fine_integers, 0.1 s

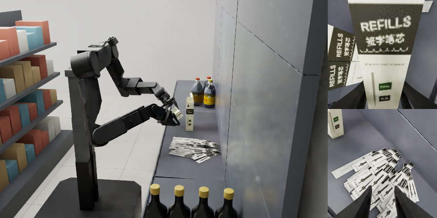R 453 -85 137, 75 31 -58, 60 -69 41, 36. L 435 195 94, 65 -33 -68, -76 -28 -59, 46. Camera 558 -1766 840, -10 93 -34, 99 10 0
45346,-8481,13744,24610,12050,14086,3583,43501,19536,9409,-20774,17653,-11469,4627

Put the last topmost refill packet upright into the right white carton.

46104,-9224,11581,26354,6982,14689,3696,43511,19524,9415,-20766,17651,-11475,4160
